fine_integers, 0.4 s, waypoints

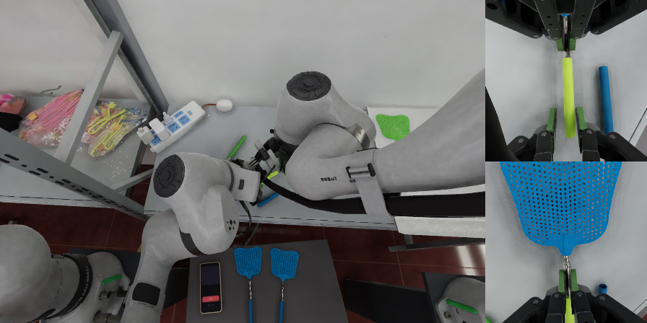R 338 -17 35, 1 -2 -100, -82 -58 0, 9. L 283 68 34, 29 -41 -87, -82 -58 -1, 27. Camera 66 71 654, 42 6 -91, 7 -100 -3
33831,-1706,3514,27779,-14373,340,871,28312,6767,3360,25108,-13012,6764,2745

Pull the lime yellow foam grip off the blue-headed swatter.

33838,-1705,3527,27780,-14391,357,24,28067,6752,3478,25097,-12970,6734,2702
